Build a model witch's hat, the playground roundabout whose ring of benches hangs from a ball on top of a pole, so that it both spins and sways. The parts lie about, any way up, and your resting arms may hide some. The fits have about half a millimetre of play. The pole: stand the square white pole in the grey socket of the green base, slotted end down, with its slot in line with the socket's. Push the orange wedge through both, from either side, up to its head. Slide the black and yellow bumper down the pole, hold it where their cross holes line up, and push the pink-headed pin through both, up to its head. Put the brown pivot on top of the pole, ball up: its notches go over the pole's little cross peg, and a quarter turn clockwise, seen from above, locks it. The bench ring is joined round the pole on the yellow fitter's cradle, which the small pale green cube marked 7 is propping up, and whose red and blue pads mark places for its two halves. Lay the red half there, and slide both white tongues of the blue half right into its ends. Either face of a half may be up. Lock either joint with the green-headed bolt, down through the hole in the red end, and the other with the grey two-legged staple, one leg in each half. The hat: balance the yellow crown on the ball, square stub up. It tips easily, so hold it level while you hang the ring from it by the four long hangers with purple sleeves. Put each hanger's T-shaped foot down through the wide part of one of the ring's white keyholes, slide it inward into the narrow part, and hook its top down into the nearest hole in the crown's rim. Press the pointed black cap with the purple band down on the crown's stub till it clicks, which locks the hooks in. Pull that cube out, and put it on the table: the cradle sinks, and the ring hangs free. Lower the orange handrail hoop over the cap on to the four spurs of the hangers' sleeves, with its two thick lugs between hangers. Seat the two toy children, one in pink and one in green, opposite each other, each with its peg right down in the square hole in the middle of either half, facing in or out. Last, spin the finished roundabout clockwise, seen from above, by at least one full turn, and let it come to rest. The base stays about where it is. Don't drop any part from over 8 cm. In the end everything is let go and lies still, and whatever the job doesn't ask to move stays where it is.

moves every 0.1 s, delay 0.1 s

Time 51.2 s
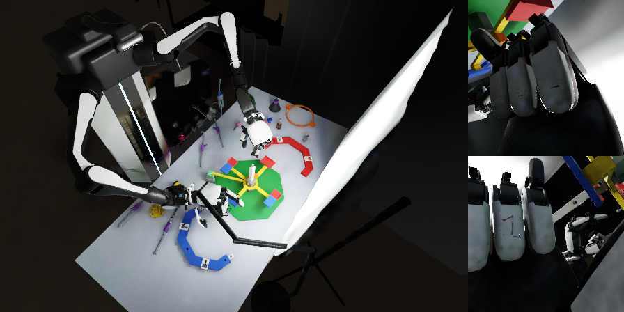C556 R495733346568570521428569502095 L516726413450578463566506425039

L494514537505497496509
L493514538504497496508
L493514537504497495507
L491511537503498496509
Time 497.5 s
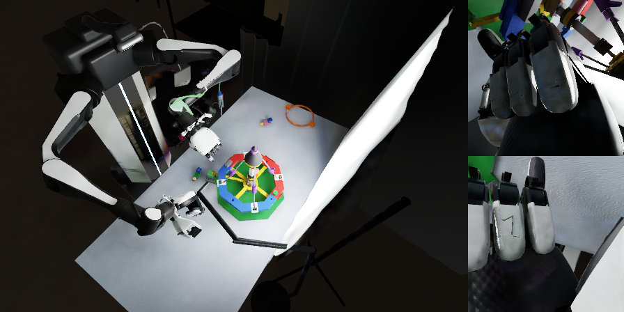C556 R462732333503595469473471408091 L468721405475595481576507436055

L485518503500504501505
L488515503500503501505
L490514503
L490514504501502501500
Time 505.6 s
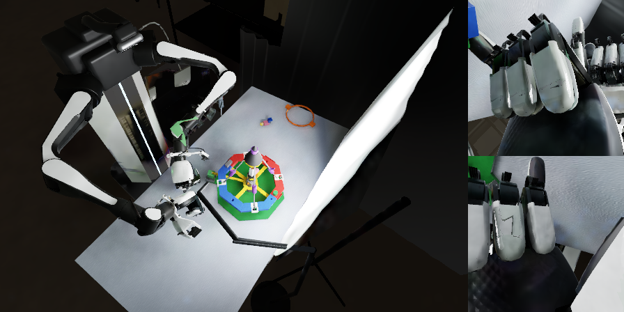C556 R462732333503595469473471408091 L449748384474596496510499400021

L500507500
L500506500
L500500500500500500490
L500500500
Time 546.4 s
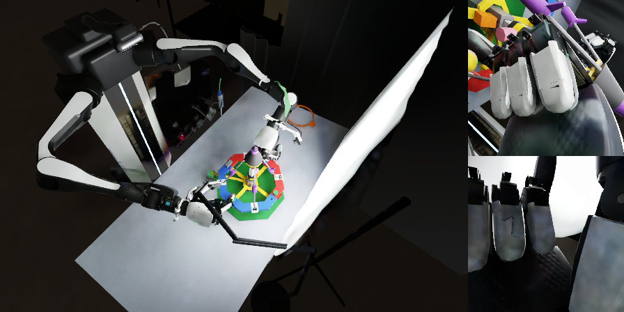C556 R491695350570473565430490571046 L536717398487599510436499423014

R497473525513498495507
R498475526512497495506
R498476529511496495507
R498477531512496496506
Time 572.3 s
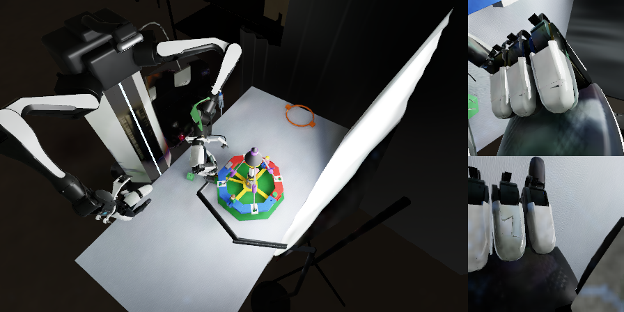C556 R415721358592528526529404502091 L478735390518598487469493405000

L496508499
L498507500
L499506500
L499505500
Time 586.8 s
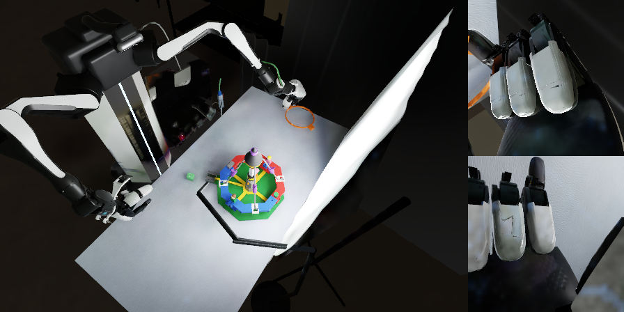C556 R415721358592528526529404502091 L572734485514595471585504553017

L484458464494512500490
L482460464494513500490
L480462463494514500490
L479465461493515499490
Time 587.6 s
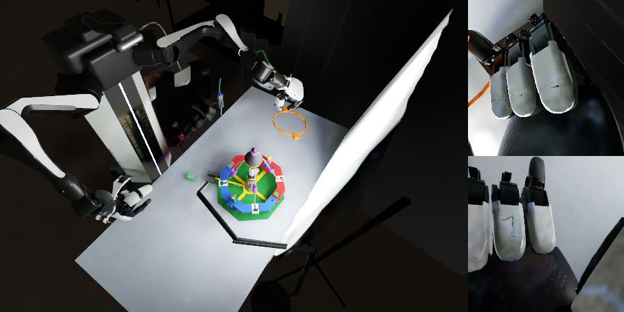C556 R415721358592528526529404502091 L557706454497591459599508510017

L477461457495519497490
L479457460496518498490
L480455464497518499490
L483453464496517498490
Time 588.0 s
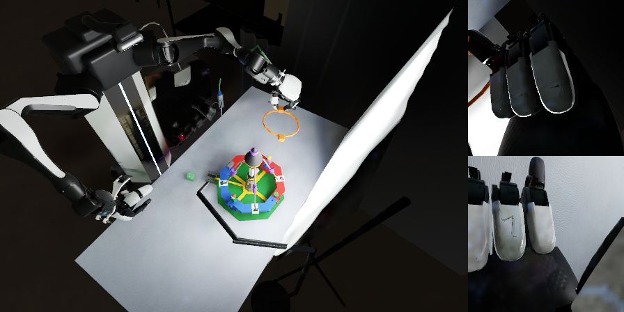C556 R415721358592528526529404502091 L549691441489590459599505485017

L486453465496516498490
L487454464497515497490
L488454461498515495490
L488464462500514494490
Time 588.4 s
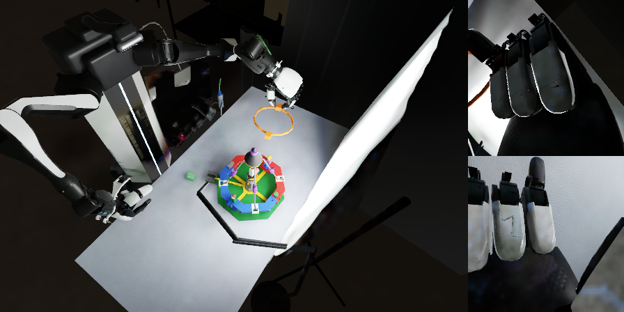C556 R415721358592528526529404502091 L543673428482590460593501462017

L489473463501512495490
L490479466501510495490
L490487465502509496490
L488495463503509496490
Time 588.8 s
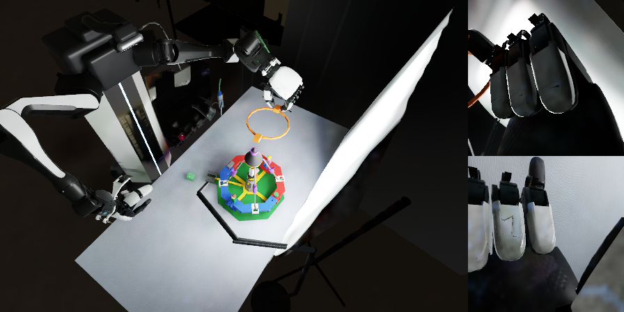C556 R415721358592528526529404502091 L539663415482591463586496449017

L486499462504509497490
L486505464504508497490
L486511465504508498490
L486515467504508499490
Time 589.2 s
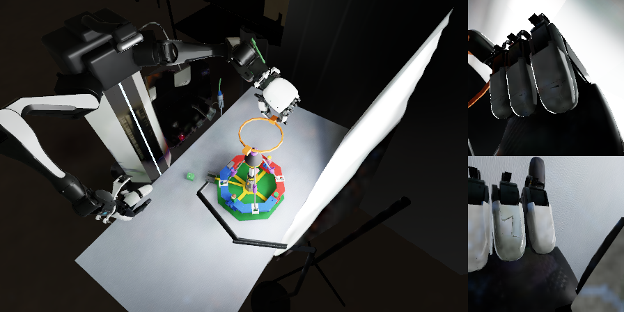C556 R415721358592528526529404502091 L534664401482593469579495439017

L492524479503504499490
L498533490
L501533498502501499490
L504535504
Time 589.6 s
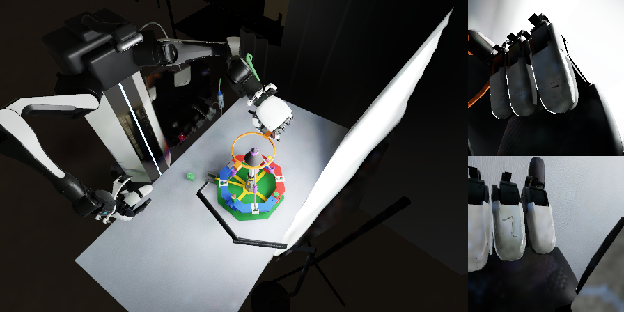C556 R415721358592528526529404502091 L529673392481594473575496434017

L505537505
L504534505
L504534505
L504533504
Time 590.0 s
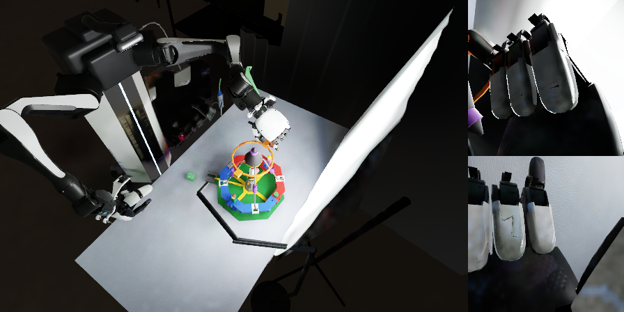C556 R415721358592528526529404502091 L530686392481594473575496434017

L503532505
L503526505
L504521504
L504516504
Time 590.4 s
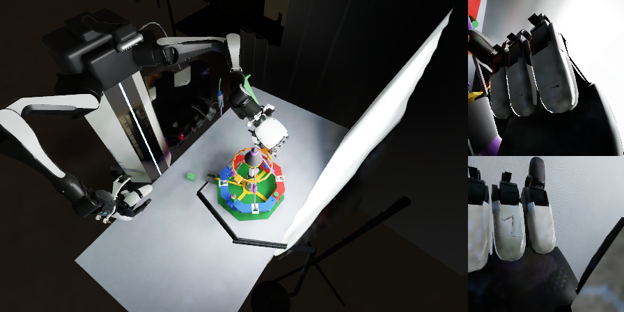C556 R415721358592528526529404502091 L530697392481594473575496434017

L504511504
L503509503
L502508501
L501508501
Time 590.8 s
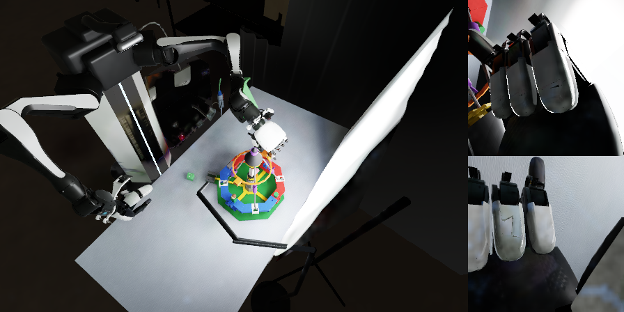C556 R415721358592528526529404502091 L530701392481595473575496433017

L502507500
L501508500
L502508501
L501506501
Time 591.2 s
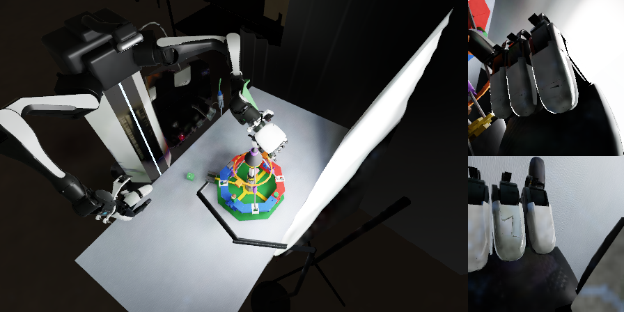C556 R415721358592528526529404502091 L531704393481595473575496434017

L502502501
L502501501
L502501502
L502501502
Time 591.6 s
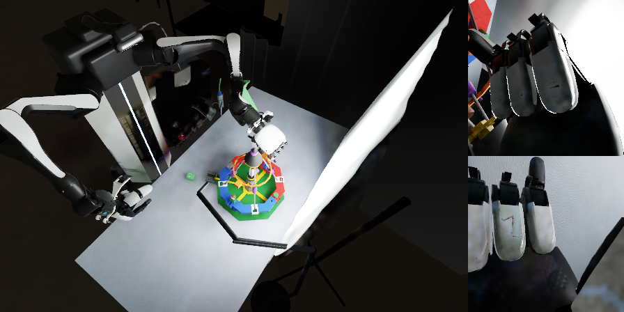C556 R415721358592528526529404502091 L531705392481595473575496434017

L502501502
L501501502
L501501502
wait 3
L500500499500501500522
L499500499500501500522
L499500500500500500518
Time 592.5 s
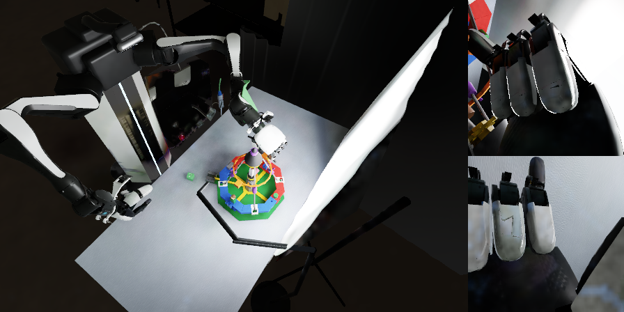C556 R415721358592528526529404502091 L531705392482595474575496434020

L499499499500500501510
L501484501500499500507
L503469503499499500506
L507455503501499496521
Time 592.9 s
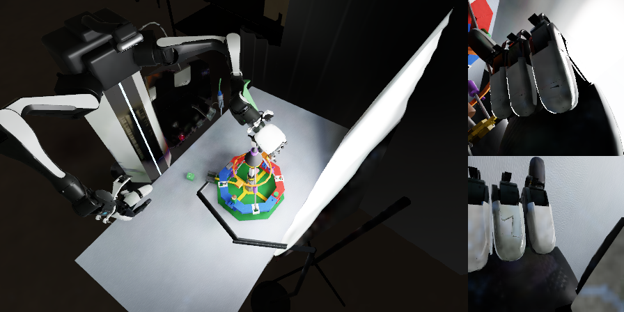C556 R415721358592528526529404502091 L531702393481595475575498434028

L507451503504499494520
L499450498507502491524
L489452491508506488519
L478457481507510487518
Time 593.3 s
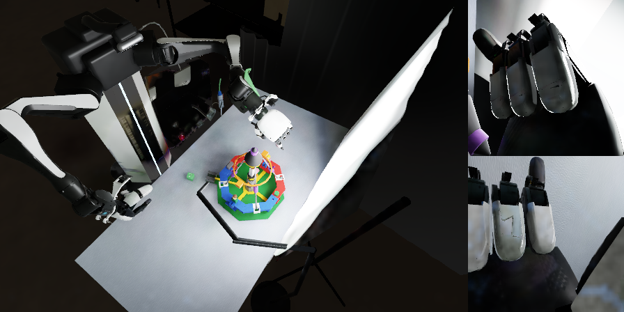C556 R415721358592528526529404502091 L534685396492598484574495433046

L473462476506512486514
L467467471505513486516
L462469468505514486513
L458482471507513490517
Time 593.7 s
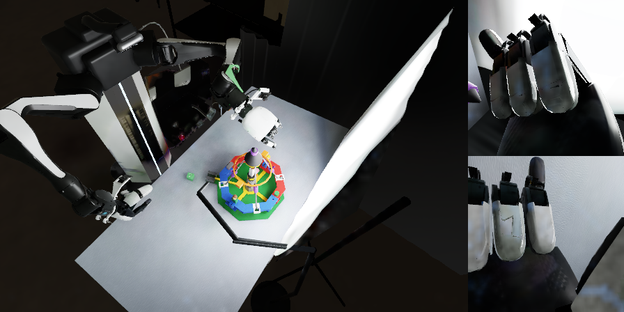C556 R415721358592528526529404502091 L525671388509599493562489423059

L458494476508511494514
L462501482508510496511
L465512488511508497514
L467519493514505496512
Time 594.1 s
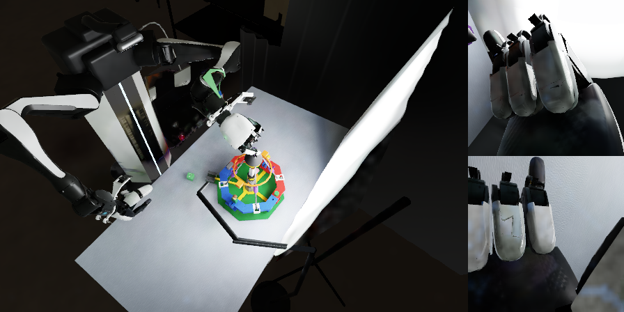C556 R415721358592528526529404502091 L511669381517598501551492414070

L471520496513504497509
L473522495511504495514
L475523496511503493512
L477523497511503493509
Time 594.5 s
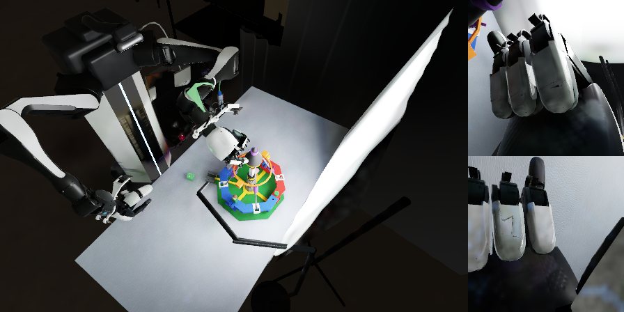C556 R415721358592528526529404502091 L502677380524596517547504412080

L479520494507503493511
L485515492503502493510
L489513493502502494508
L491510493502502496506
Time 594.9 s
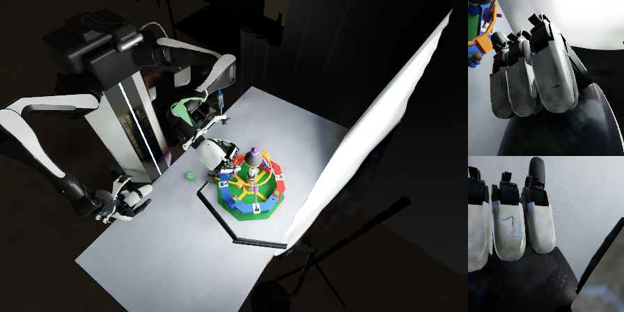C556 R415721358592528526529404502091 L496684379533591524546507411087

L493508495502501497505
L494506496501500497500
L495506496501500497500
L495506496501501497500
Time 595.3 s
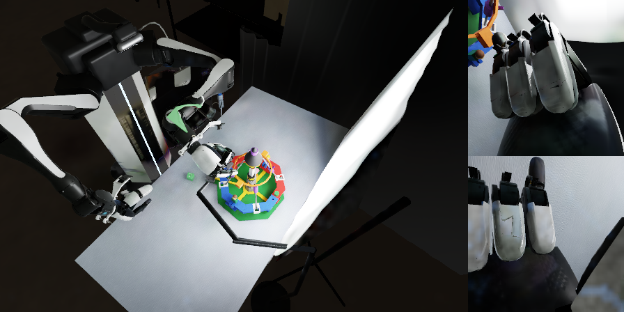C556 R415721358592528526529404502091 L493688377537589525545507411089

L495506496501501497500
L495504497
L497502498
L499500498
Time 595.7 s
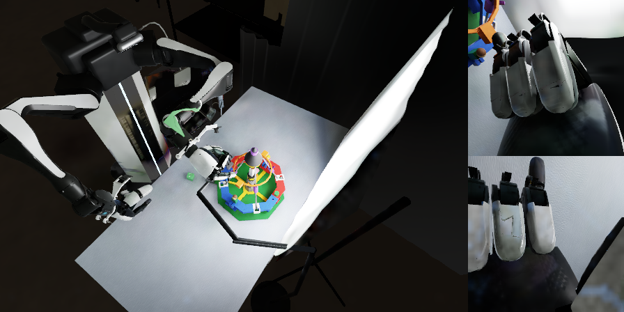C556 R415721358592528526529404502091 L492690376540588526545506411089

hold
hold
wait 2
L509504507
L520509514
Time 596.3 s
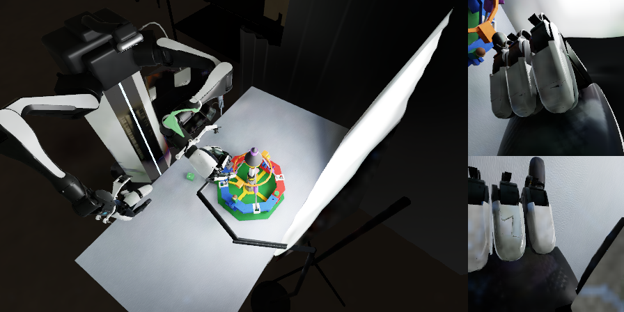C556 R415721358592528526529404502091 L492690376540588526544506411089

L525513521
L529513525
L516507522
L503502517
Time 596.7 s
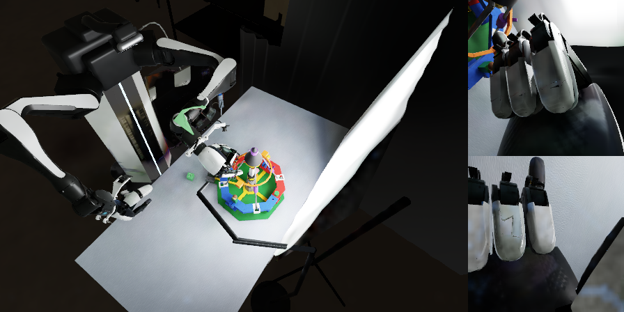C556 R415721358592528526529404502091 L499694382540588526544506411089

L496499519
L493500521
L498501528
L506500535
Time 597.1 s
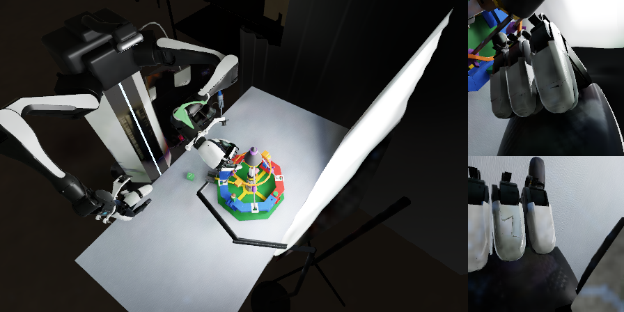C556 R415721358592528526529404502091 L498694388541588525543505410089

L513498539
L517496541
L515496533
L508494533
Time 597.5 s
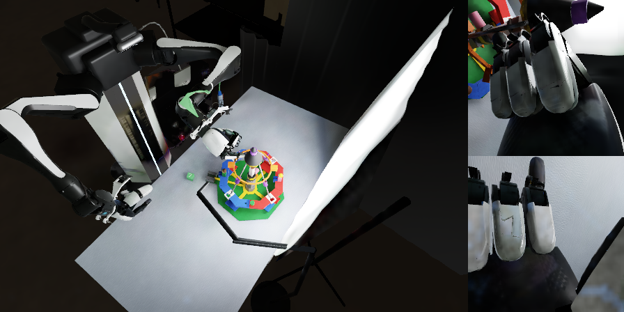C556 R415721358592528526529404502091 L502694401540588525544506410089

L502491536
L498489539
L499492528
L497491528
